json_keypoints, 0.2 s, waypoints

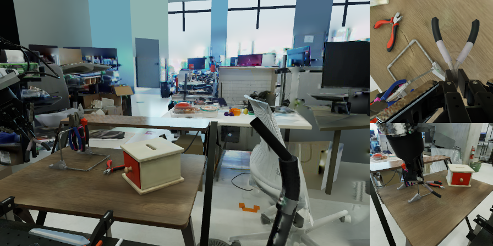R 530 264 147, 23 -39 -89, -69 58 -43, 13. Camera -56 -398 373, 94 25 -25, 26 -97 0
{"arm": {"points": [502.1, 310.3, 254.0, 541.7, 254.1, 154.2, 518.6, 273.2, 139.8]}}

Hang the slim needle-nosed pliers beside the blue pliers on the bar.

{"arm": {"points": [500.1, 278.3, 315.2, 566.5, 237.1, 223.5, 558.9, 252.9, 213.2]}}
